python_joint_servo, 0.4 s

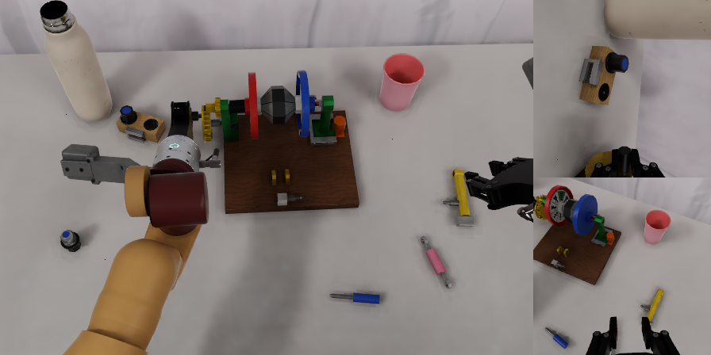R joints 58 68 -55 -112 94 52 -22, 500 -234 200, 61 26 -74, 39 -92 0, 27. L joints -40 6 25 -62 -109 -22 38, 702 132 70, 84 -1 -55, 55 0 84, 13. Camera 172 42 774, 51 -3 -86, -6 -100 0
right.servo_j([1.013, 1.184, -0.955, -1.949, 1.644, 0.907, -0.388])
right.gripper.move(0.027)
left.servo_j([-0.705, 0.105, 0.442, -1.074, -1.901, -0.377, 0.661])
left.gripper.move(0.013)

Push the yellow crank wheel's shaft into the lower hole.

left.servo_j([-0.720, 0.100, 0.484, -1.067, -1.930, -0.407, 0.655])
left.gripper.move(0.000)
